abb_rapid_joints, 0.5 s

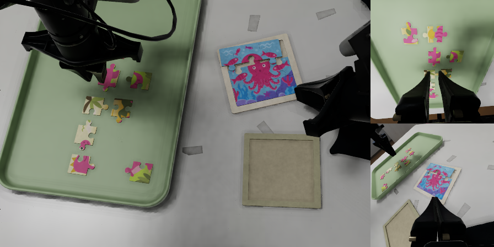R joints 20 121 -37 -50 -45 37, 311 -55 34, 34 74 -58, 69 -62 -38, 0. L joints -10 115 -68 0 52 -4, 334 244 53, -7 2 -100, -12 -99 -1, 15. Camera 1 0 709, 36 15 -92, 6 -99 -14
T_ROB_R: MoveAbsJ [20.2,121.4,-37.1,-49.9,-45.0,37.1], vmax, fine, tool0;
T_ROB_R: g_MoveTo 0.0;
T_ROB_L: MoveAbsJ [-10.1,114.6,-68.1,0.3,51.6,-4.3], vmax, fine, tool0;
T_ROB_L: g_MoveTo 15.4;

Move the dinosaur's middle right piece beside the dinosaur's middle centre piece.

T_ROB_L: MoveAbsJ [-16.6,109.6,-51.6,0.8,38.2,-11.1], vmax, fine, tool0;
T_ROB_L: g_MoveTo 14.7;
